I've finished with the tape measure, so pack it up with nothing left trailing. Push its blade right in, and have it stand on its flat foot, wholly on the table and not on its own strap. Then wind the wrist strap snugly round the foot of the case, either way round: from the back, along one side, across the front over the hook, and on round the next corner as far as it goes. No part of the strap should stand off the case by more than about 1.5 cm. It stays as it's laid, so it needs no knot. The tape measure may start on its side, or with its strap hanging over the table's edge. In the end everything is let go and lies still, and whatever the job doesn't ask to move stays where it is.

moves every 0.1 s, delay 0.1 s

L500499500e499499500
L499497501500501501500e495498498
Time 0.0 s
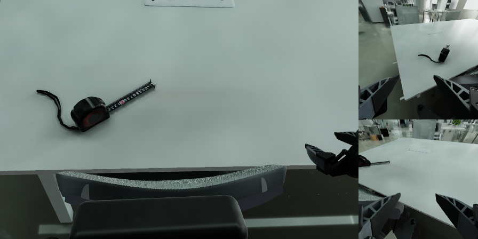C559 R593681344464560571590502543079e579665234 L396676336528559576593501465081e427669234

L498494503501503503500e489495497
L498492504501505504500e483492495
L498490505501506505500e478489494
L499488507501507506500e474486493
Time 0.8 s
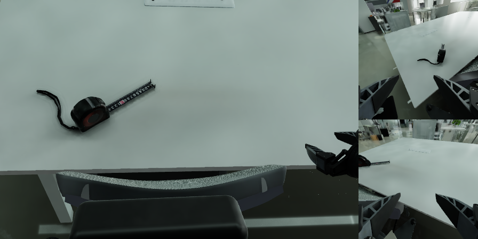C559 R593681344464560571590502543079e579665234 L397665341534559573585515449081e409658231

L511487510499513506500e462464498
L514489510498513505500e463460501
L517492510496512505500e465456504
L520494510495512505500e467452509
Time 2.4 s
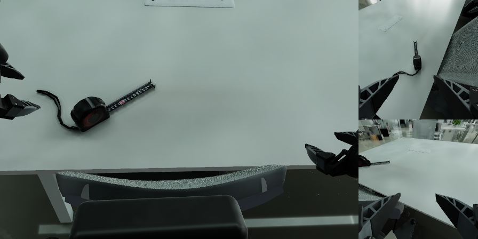C559 R593681344464560571590502543079e579665234 L435664358550581531551500414081e385581268

L514525507492498506500e529475541
L513524507493497506500e531480539
L511524507495497506500e531484535
L509522507496497507500e531488532
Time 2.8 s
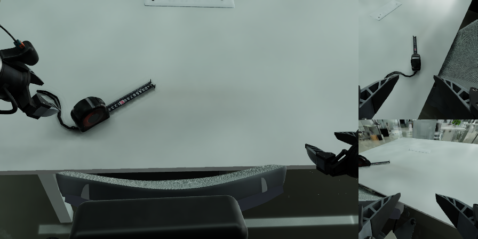C559 R593681344464560571590502543079e579665234 L442673361543587525555496417081e398571284

L508521506496497507500e530491528
L507518506497498506500e528494524
L505516505498498505500e525496520
L504514504499498504500e522497516
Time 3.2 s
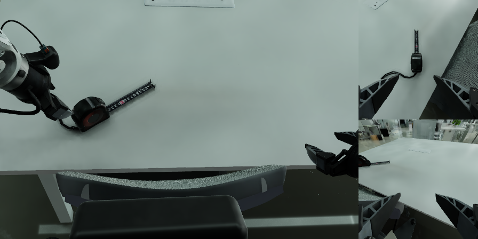C559 R593681344464560571590502543079e579665234 L446680364535591523559498419081e410567294

L503512503499498504500e518499513
L501509502499499503500e512500509
L500505502e507500505
L499502501e503500502
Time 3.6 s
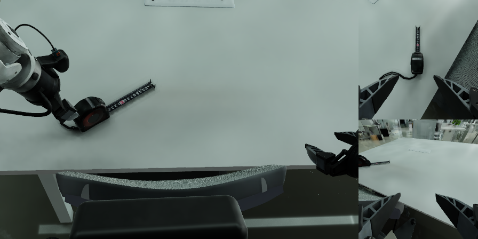C559 R593681344464560571590502543079e579665234 L448684365531593522561499420081e416566299

hold
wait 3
L501507503500499501500e503504505
L505522510e510515516
L512540515e517529527
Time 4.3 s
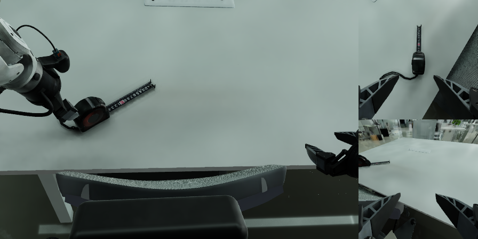C559 R593681344464560571590502543079e579665234 L448687367529593523561500421081e419568301

L518551516e521539530
L521550511e521539526
L517535506500501500500e514528516
L508516502e506513507
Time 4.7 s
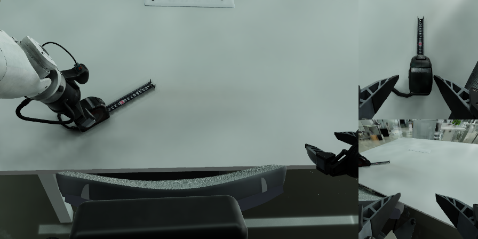C559 R593681344464560571590502543079e579665234 L455704372529593523561500421081e426580311

L502503501
hold
hold
hold
L501499501500500500460
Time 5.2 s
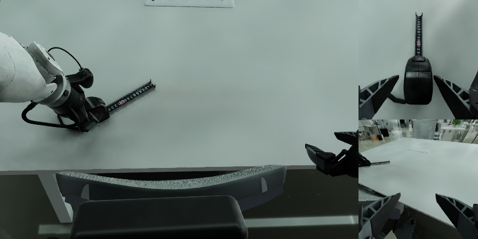C559 R593681344464560571590502543079e579665234 L456707372529593523561500421081e427583312

L501499501500500500460
L500500501500500500460
L500500501500500500460
L499500501500500500460
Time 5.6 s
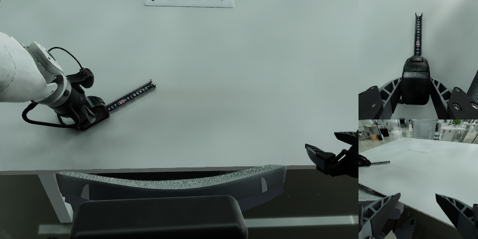C559 R593681344464560571590502543079e579665234 L456707372530593522561500421042e427583312

L499500501500500500460
L500500500500500500460
hold
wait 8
L498499494500506500490
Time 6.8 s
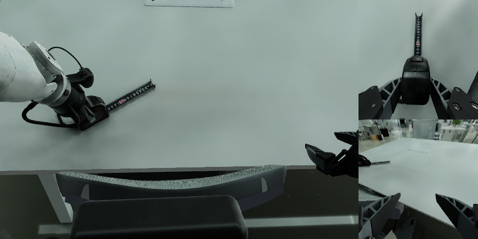C559 R593681344464560571590502543079e579665234 L456707373529593523561500421042e427583312

L497497489500512500490
L495496487500512500490
L494497488500512500490
L495498488500512500490
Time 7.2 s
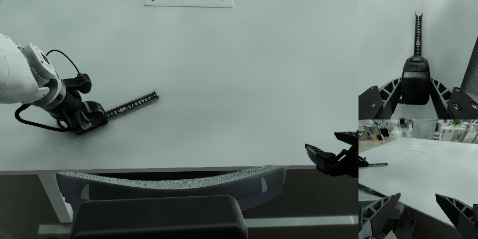C559 R593681344464560571590502543079e579665234 L455706368533593518547500412042e427582311

L495499489500511500490
L497499493500507500490
L496499493500506500490
L497498492500508499490
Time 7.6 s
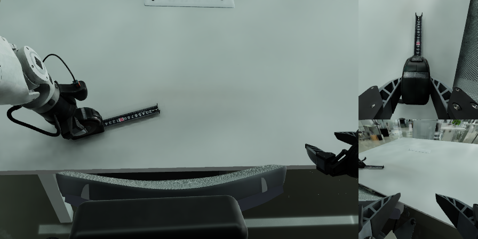C559 R593681344464560571590502543079e579665234 L453706364535593513535500406042e426581311

L496499492500508500490
L496499493500507500490
L497499493500507500490
L498499494500506500490
